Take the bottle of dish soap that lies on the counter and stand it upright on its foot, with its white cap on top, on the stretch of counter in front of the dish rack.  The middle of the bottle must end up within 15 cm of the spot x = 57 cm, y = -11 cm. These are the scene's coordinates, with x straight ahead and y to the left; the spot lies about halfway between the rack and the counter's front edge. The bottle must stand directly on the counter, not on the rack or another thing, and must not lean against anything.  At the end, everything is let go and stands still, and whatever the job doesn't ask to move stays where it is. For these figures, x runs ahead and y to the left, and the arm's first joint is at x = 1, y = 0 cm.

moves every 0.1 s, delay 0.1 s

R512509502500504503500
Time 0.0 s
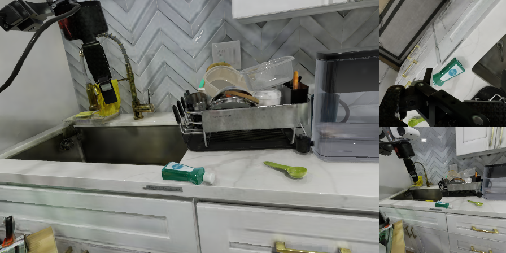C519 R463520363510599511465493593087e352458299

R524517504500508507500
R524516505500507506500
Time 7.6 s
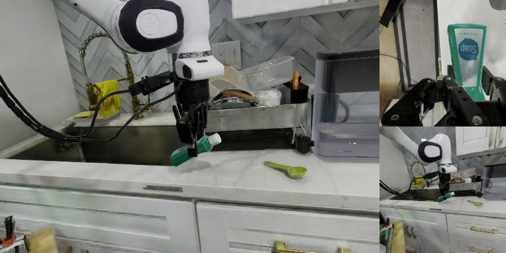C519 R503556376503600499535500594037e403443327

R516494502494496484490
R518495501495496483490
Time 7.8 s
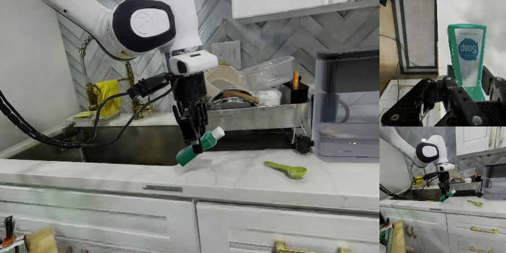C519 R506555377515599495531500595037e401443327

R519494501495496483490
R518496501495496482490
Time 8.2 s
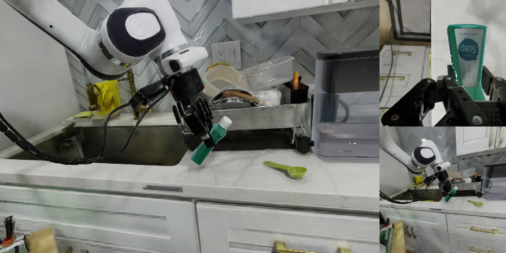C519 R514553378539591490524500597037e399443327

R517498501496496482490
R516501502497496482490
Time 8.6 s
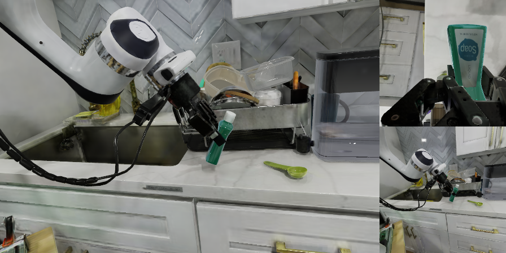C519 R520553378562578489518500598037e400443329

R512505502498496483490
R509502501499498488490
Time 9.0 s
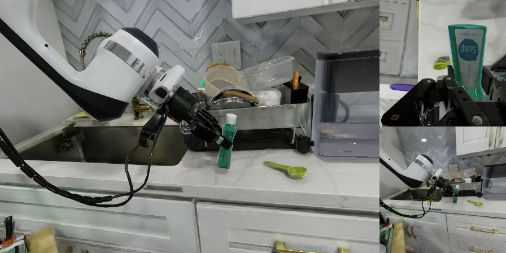C519 R523554379576565490513500599037e403443331

R506504501499497488490
R504505500500498489490
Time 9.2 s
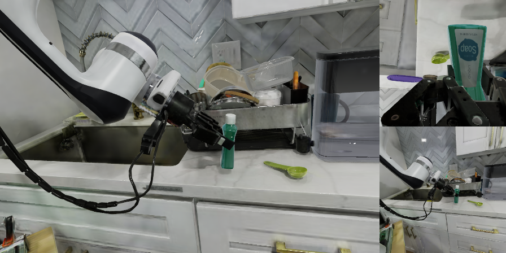C519 R523556379581558491510501599037e404444332

R503504500500498489490
R502503500500499493490
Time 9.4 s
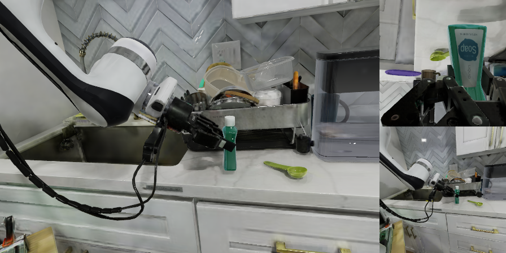C519 R524557379586551493508500600037e405444332

R502502500
R504496500
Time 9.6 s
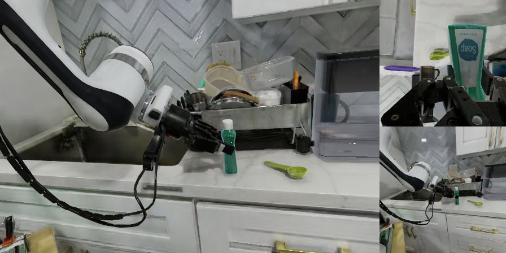C519 R524557379586550493508500600037e406444333

R502498499
R501499498
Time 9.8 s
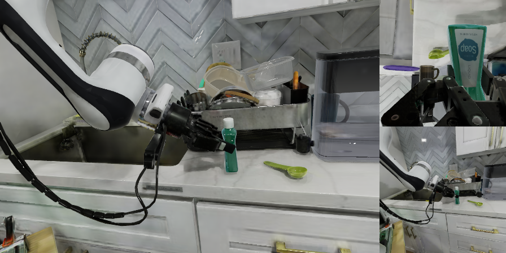C519 R524557379586550493508500600037e406444333

R501499499
R501499499
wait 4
R501503500
R501506500
R500505500
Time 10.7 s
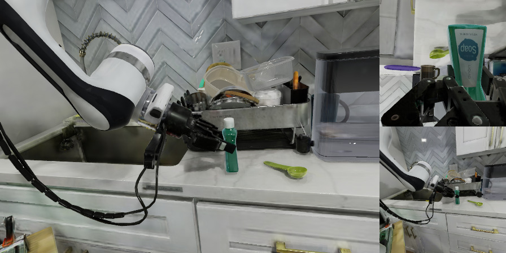C519 R524558379586550492509500600037e406444333

R500505501
R500504502
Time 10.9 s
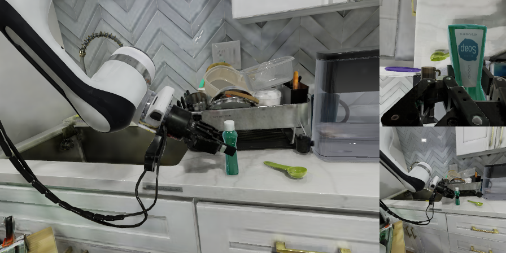C519 R524559378586550492509500600037e407444333

R500507501
R500508501
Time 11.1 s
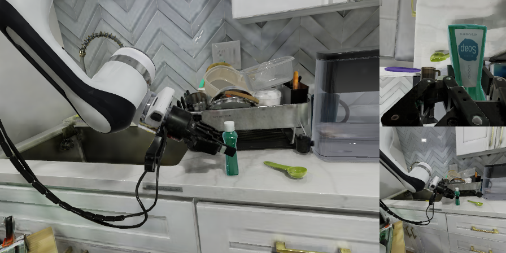C519 R524560378586550492509500600037e408444333

R501506502
R500508502
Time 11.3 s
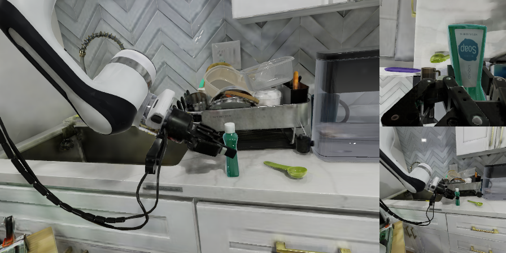C519 R524560378587549492509500600037e408444333

R499510501
R500500500500500500490
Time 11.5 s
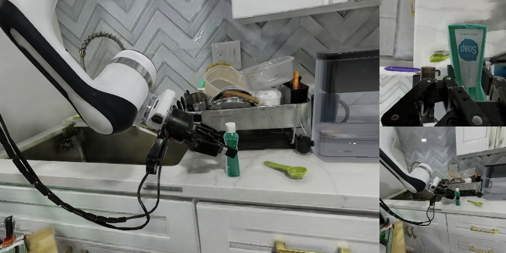C519 R525560379587549492509500600037e409445333

R500500500
hold
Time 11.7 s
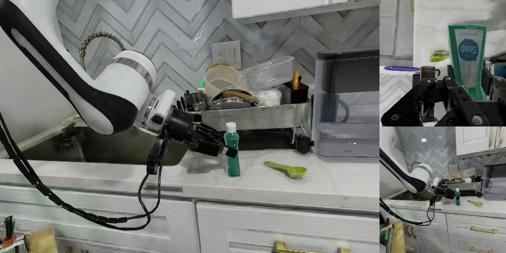C519 R525560379587549492509500600037e409445333

hold
hold
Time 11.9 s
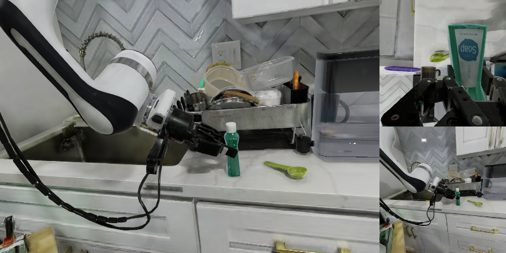C519 R525560379587549492509500600037e409445333

R500501501500500500531
R500500500500500500531
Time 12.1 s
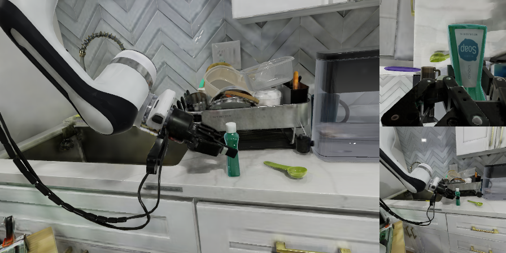C519 R525560379587549492509500600037e409445333

R500500500500500500531
R500501500500500500524
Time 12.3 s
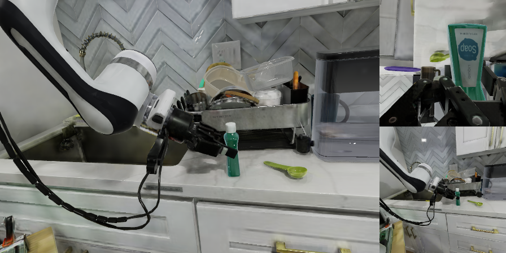C519 R525560379587549492509500600053e409445333

R500501500500500500515
R500501500500500500506
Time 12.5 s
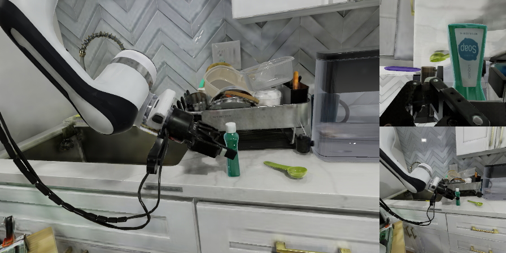C519 R525560379587549492509500600069e409445333

hold
hold
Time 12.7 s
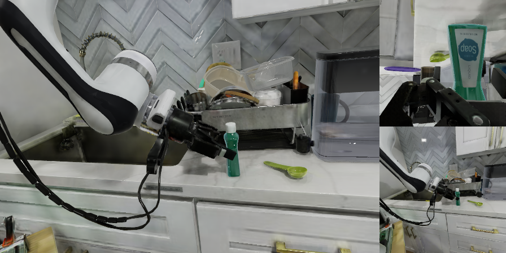C519 R525560379587549492509500600069e409445333

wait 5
R492497501500500500519
R485495501500500500519
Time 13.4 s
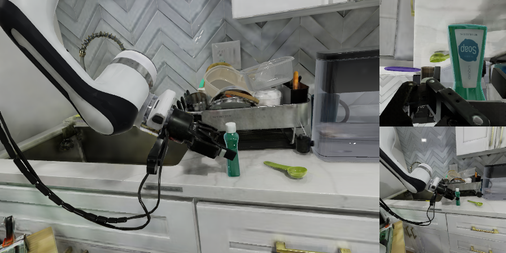C519 R525560379587549492509500600070e408444333

R474488500500500500517
R468483499500500500508
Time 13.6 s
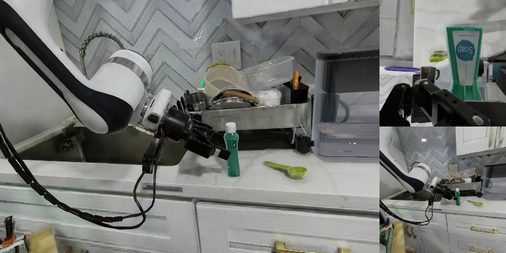C519 R520558379587549493509500600088e403444332

R472485499
R473479497
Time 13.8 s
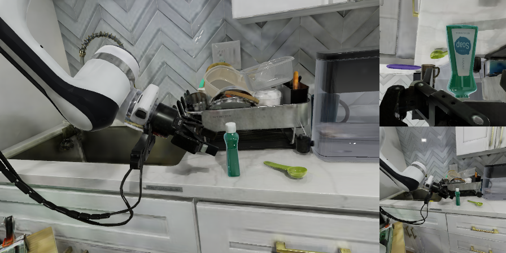C519 R514554379587549493508500600088e396443330

R472473495
R475468495
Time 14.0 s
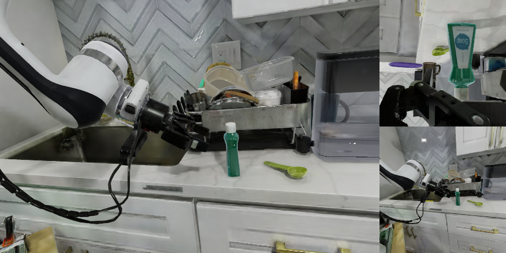C519 R509549379587549493508500600088e386443327

R480473493
R493489496
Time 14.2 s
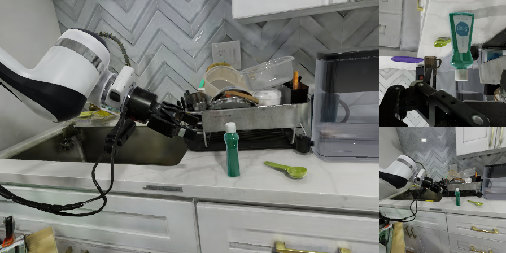C519 R505543378587548493509500600088e378444325

R498498499
hold
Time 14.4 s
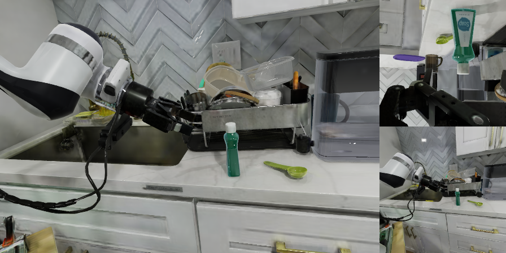C519 R504542377587549493509500600088e376444324

hold
hold
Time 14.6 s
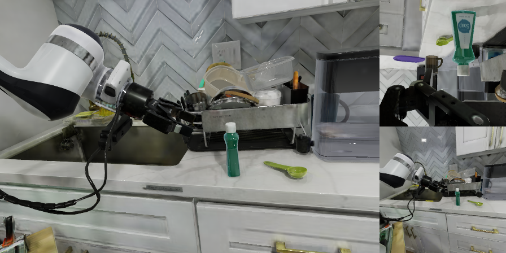C519 R504543377587549493509500600088e376444324

hold
hold
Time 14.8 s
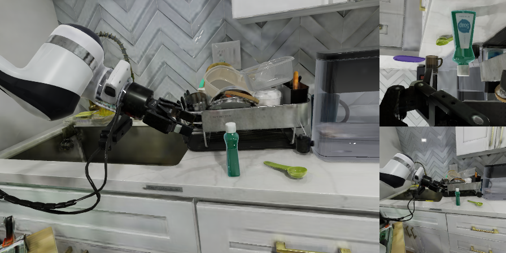C519 R504543377587549493509500600088e376444324

hold
hold
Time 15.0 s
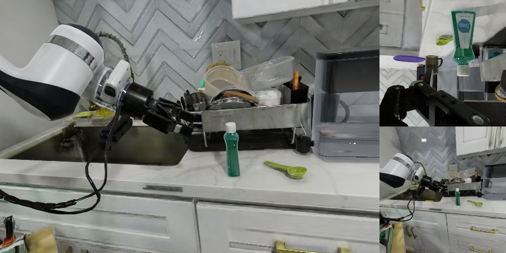C519 R504543377587549493509500600088e376444324

hold
hold
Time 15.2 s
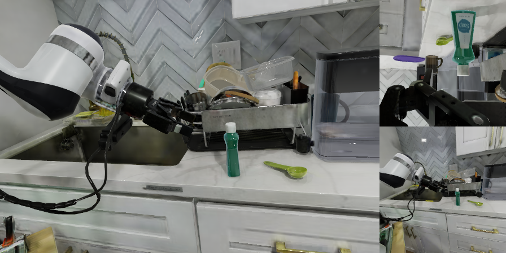C519 R504543377587549493509500600088e376444324

hold
hold
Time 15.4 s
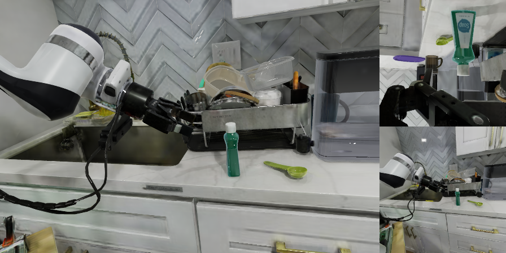C519 R504543377587549493509500600088e376444324

hold
hold
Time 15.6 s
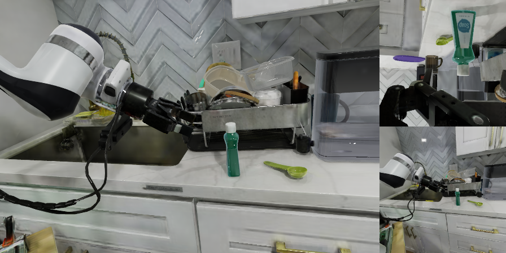C519 R504543377587549493509500600088e376444324

hold
